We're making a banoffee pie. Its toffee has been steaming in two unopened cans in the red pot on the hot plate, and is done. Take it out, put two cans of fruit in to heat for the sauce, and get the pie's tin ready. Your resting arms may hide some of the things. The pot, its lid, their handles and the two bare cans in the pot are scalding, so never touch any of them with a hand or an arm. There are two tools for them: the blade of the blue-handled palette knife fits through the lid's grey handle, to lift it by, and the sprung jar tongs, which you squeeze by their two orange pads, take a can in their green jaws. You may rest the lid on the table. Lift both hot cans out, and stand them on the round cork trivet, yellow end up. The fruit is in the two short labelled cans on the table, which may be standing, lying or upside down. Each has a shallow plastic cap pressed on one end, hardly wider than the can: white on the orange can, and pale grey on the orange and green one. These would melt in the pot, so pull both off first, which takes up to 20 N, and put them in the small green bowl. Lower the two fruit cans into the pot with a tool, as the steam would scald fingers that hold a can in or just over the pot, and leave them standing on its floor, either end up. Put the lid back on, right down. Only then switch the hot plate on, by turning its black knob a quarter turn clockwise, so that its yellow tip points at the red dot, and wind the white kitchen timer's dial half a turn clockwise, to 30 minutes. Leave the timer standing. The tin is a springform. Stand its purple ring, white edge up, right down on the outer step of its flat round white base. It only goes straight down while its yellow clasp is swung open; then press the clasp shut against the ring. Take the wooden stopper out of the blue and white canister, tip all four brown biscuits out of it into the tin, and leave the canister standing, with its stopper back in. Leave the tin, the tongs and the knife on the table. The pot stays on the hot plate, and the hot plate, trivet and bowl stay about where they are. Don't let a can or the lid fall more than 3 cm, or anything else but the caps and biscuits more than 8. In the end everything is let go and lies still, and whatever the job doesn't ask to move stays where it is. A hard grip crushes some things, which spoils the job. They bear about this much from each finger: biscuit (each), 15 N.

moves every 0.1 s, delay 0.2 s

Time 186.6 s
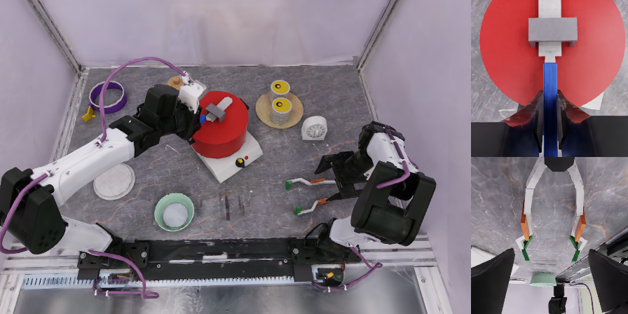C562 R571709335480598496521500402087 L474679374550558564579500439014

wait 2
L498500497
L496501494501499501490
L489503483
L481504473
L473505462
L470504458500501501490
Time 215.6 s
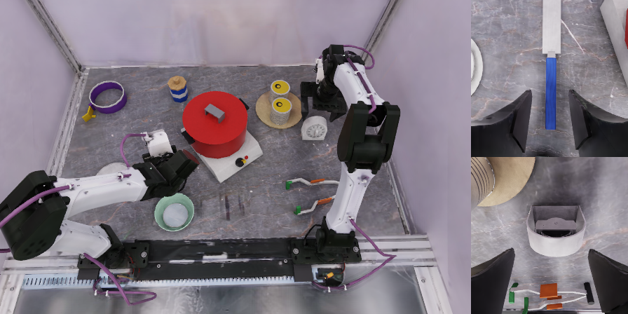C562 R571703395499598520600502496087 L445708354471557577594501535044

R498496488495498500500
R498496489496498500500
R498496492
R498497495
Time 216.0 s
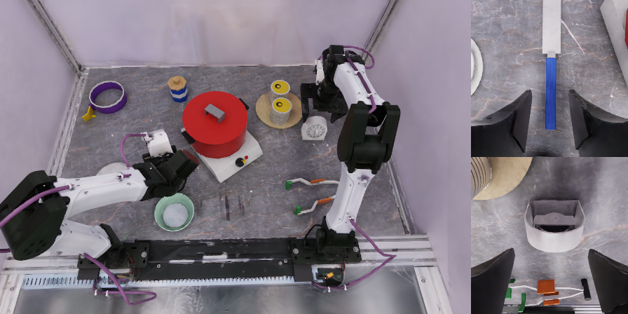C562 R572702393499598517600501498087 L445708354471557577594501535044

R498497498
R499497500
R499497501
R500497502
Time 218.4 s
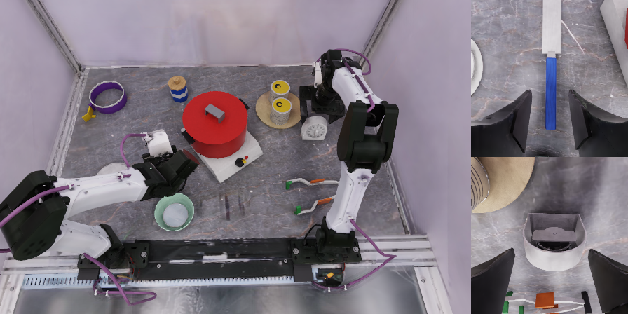C562 R572708396499598522600501498087 L445708354471557577594501535044

R501535491492501501500
R502534490492501501500
R502532490492501501500
R501529489492501501500
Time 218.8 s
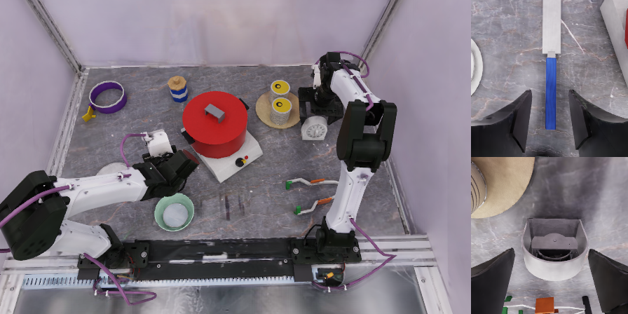C562 R572711397499598522600501498087 L445708354471557577594501535044

R501527489493501501500
R501527489493501501500
R501527489492501501500
R501523490493501500500
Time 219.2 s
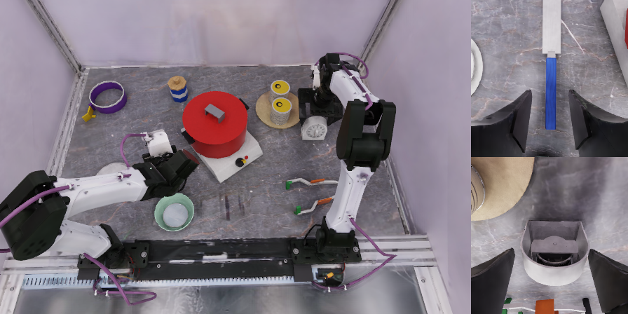C562 R572712397499598521600501498087 L445708354471557577594501535044

R501515493495501500500
R501505496
R501497500
R501496501
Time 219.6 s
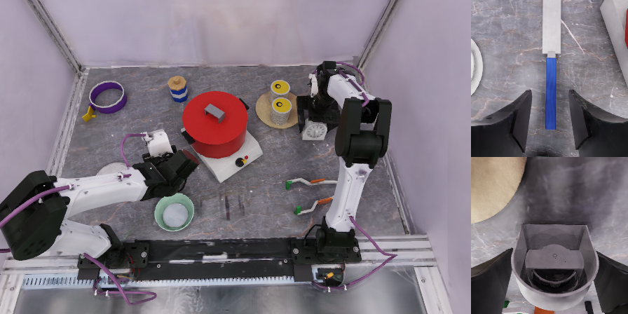C562 R572719394499599514600501498087 L445708354471557577594501535044

R501496502
R500496501
R500497501
R500497502
R500497502
R500497502
R500497501
R500497501
R500497501501499500460
R500497502501499500460
R500497501501499500460
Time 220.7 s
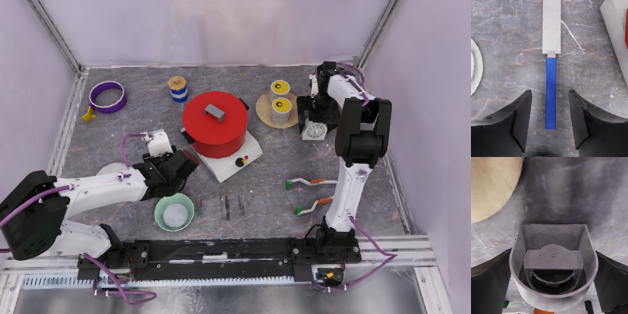C562 R572719394500599514600501497083 L445708354471557577594501535044

R499497501501499501460
R499497501501499501460
R499497501
R500497501
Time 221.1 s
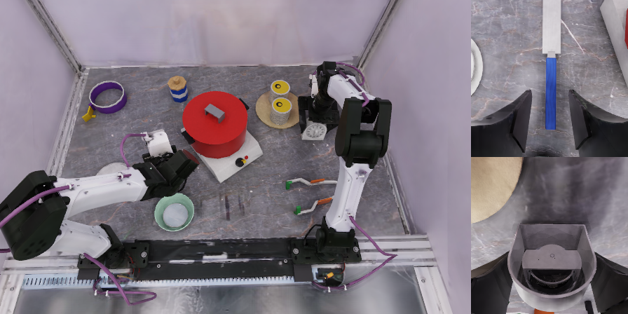C562 R572719394500599514600501497079 L445708354471557577594501535044

R499497501
R500497501
R500497501
R500497501
R500497501
R499497501
R499497501
R499498501
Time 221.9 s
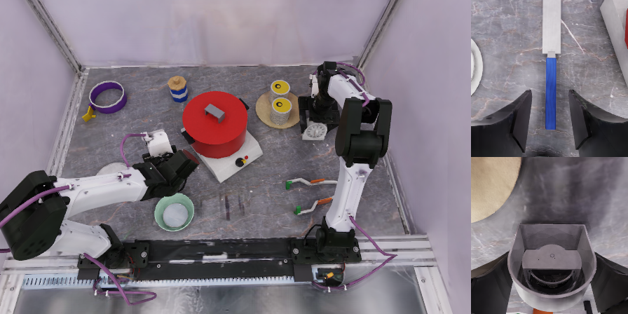C562 R573719394500599514600501498079 L445708354471557577594501535044

R499498501
hold
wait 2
R498490499 L508494495501499495487
R497481498499501501490 L515489490502499489487
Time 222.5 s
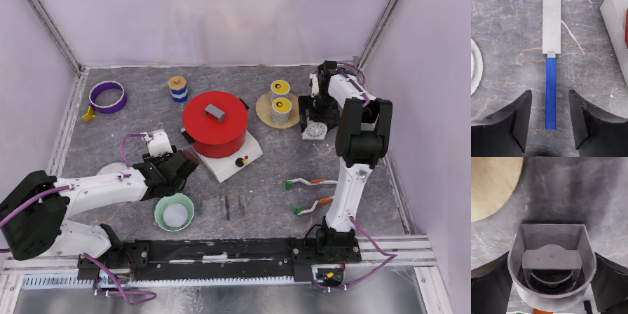C562 R572718394499599515600501498079 L445708354471557577594501535044

R491472498502503508490 L528479486504499481490
R486466499505505514490 L539471484506499475500
R479473493507507521490 L545470484506499471500
R475480489507509525490 L545474484505499470500
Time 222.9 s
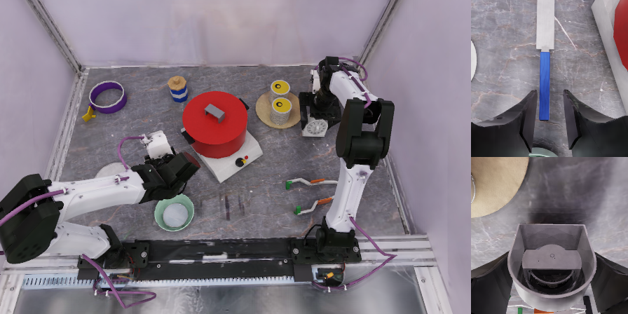C562 R572713395497599517600504498079 L449704351476557578593492535032

R468489482506509527490 L542479485504499470500
R463496479506509529490 L541481487504499470500
R458495478506509529490 L542480489504500469500
R455491479508509530490 L545479492505500467500
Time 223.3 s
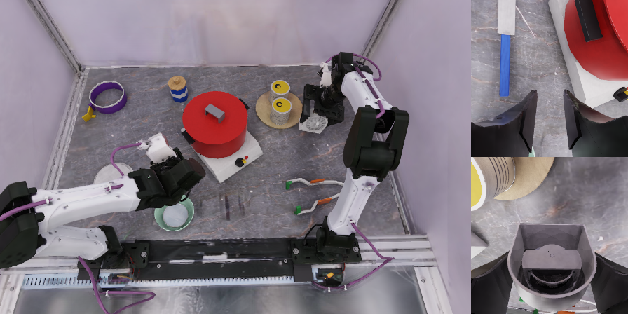C562 R567704391479594526597524492079 L461697348490555583588466533032

R454485480509509530490 L545480493506500466500
R452483480510509530490 L544482492506500466500
R451481479510509531490 L541486491506501466500
R449480477509509531490 L538487492506500467500
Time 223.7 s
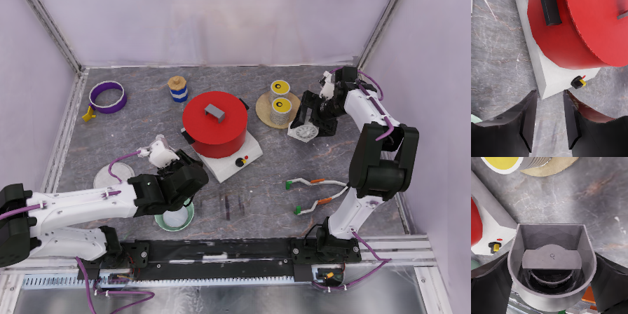C562 R555699380457583536586550486079 L474690345507549587573438529032

R448479476509509531490 L536486493506500467500
R446476476509508532490 L537483493507500466500
R445474476509508532490 L535485493507499467500
R448472477509508532490 L534486492507499468500
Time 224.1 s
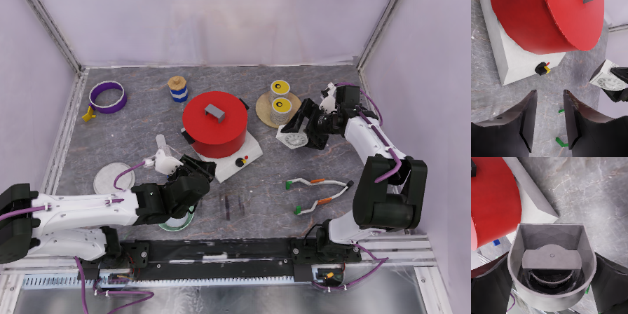C562 R545694371445569546571568483079 L483688343519541589555420525032

R450470478509508532490 L533483491507498467500
R453468479509509531490 L532479490507498466500
R456468480509509531490 L530477488507498466500
R459468481509509530490 L529476486507498466500
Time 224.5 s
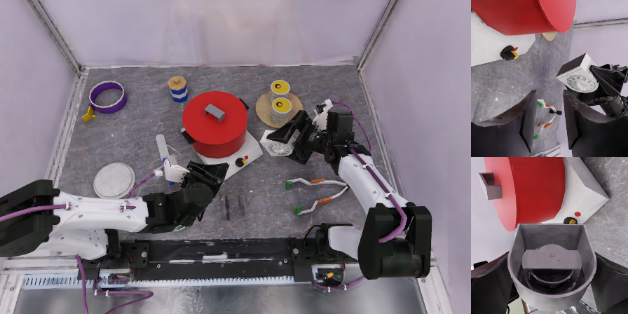C562 R531688360434549557550585485079 L492686341529528591532407519032

R468474486508509526490 L528474484507499467500
R475479491506508522490 L527474481506499467500
R486487500504507515490 L524477481505500472500
R494494505502506509490 L522480482504500477500
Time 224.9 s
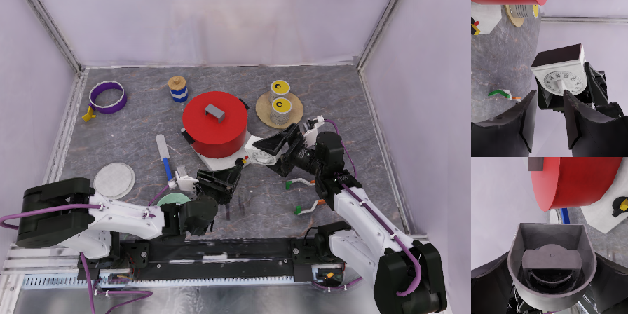C562 R518680350426527561527596490079 L502682337534513593507401512032

R499499507501505505490 L515481488503500483500
R500502506500504503490 L510482494502500488500
R499504504500502502490 L505487497501501493500
R499505504 L504492497501501496500
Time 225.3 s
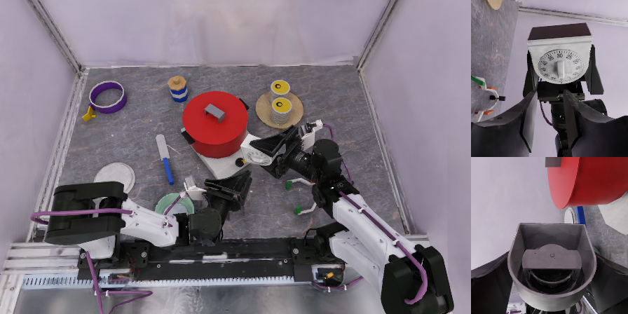C562 R516677349426520564519598491079 L508679332535504594489401508032

R499505503 L505495496501502498500
R499505503 L505495496501502498500
R499505503 L505497496
R499504503 L505499497
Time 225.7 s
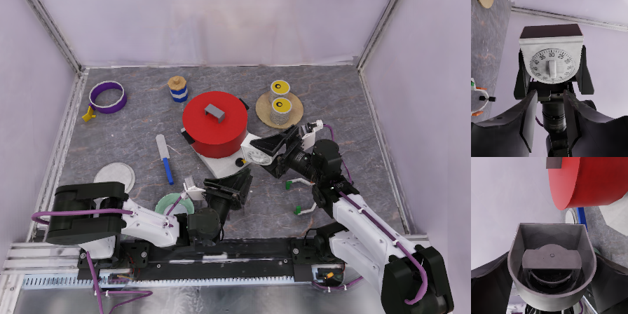C562 R516677349426520565518598491079 L508677333534501594484401507032

R499500502 L504502497
R499496502 L503503498
R499496501 L502502499
hold
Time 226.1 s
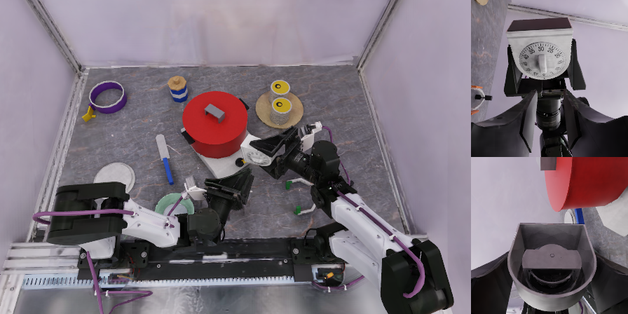C562 R516679350427520565517598490079 L509676332535500594483402507032

hold
hold
hold
L505501504499502500500
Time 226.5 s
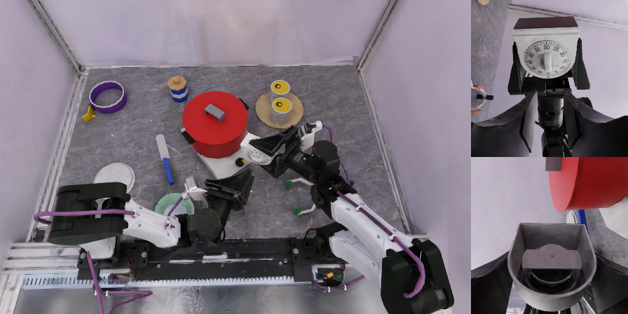C562 R515678350426518565517598492079 L509677332535501594484402507032

L509503508498503501500
L512503514498503500500
L512506518497502501500
L510508518497502501500
L507507512497501501500
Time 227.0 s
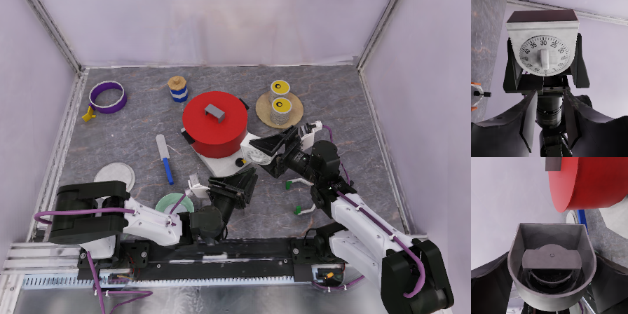C562 R515678350426518565517598491079 L512675333538500593484402507032

L505506510
L504505509
L503505511
L501504512
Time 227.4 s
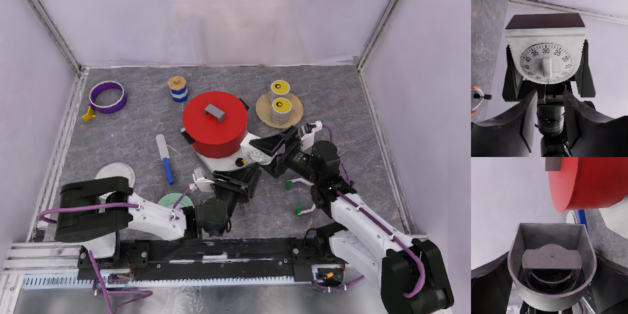C562 R515678350426518565517598491079 L514676336539502592485402508032

L501504512
L501504512499498499500
L501504511
L500504508
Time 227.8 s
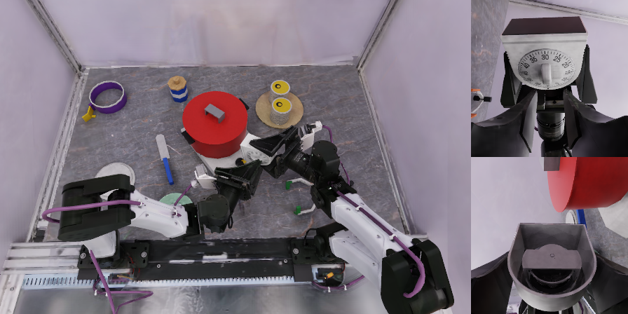C562 R515678350427519565517598491079 L515676339539502592485402509032

L498501506
L497499505
L497499505
L497499505
